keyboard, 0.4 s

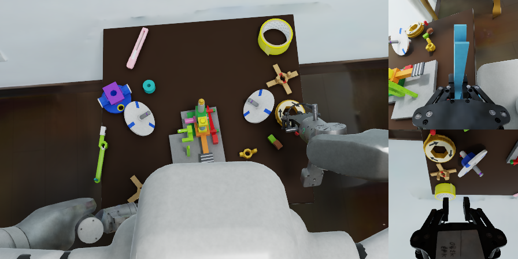R 239 1099 356, -7 87 49, -99 0 -14, 22. L -18 1205 171, 89 35 28, 14 37 -92, 10. Camera 1291, 0 96 28, 100 0 0

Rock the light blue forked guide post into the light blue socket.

R> x1 L> a1 f9 e1 j1 x10
